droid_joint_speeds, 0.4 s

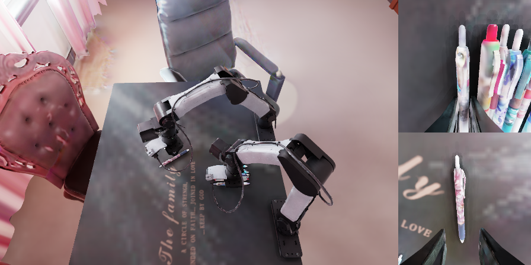R joints 21 133 115 -74 0 -12, 415 -71 67, -2 -1 -100, 54 -84 -1, 37. L joints -44 95 48 -43 0 -44, 180 54 14, -1 1 -100, 0 -100 -1, 14. Camera 316 455 948, -1 -57 -82, -100 2 0

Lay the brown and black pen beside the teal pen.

[0.00, 0.00, 0.00, 0.00, 0.00, 0.00, 0.62, 0.00, -0.10, 0.16, -0.26, 0.00, 0.00, 0.85]
